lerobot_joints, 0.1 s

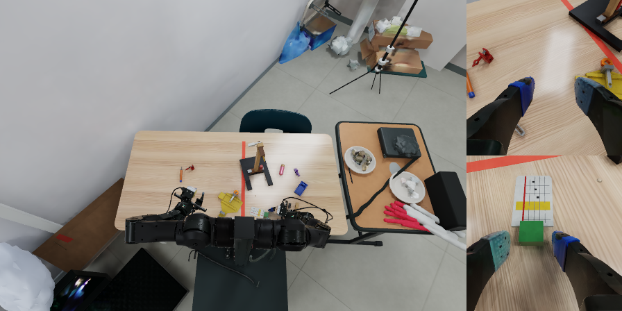R joints 14 43 -65 46 -1 28 52, 180 -138 19, 22 84 -50, 97 -25 0, 38. L joints 19 -86 46 111 -64 13 -29, 237 208 171, 80 -37 -47, -42 -91 -1, 37. Camera -160 24 1328, 46 2 -89, 4 -100 0
{"right_j1.pos": 13.6, "right_j2.pos": 42.7, "right_j3.pos": -65.5, "right_j4.pos": 45.6, "right_j5.pos": -1.1, "right_j6.pos": 28.0, "right_j7.pos": 52.2, "right_grip.pos": 40, "left_j1.pos": 18.7, "left_j2.pos": -86.1, "left_j3.pos": 45.6, "left_j4.pos": 111.4, "left_j5.pos": -63.8, "left_j6.pos": 13.0, "left_j7.pos": -29.2, "left_grip.pos": 40}

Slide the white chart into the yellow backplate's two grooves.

{"right_j1.pos": 14.3, "right_j2.pos": 40.2, "right_j3.pos": -66.2, "right_j4.pos": 42.1, "right_j5.pos": -2.2, "right_j6.pos": 27.5, "right_j7.pos": 53.6, "right_grip.pos": 35, "left_j1.pos": 18.7, "left_j2.pos": -86.1, "left_j3.pos": 45.6, "left_j4.pos": 111.4, "left_j5.pos": -63.8, "left_j6.pos": 13.0, "left_j7.pos": -29.2, "left_grip.pos": 40}
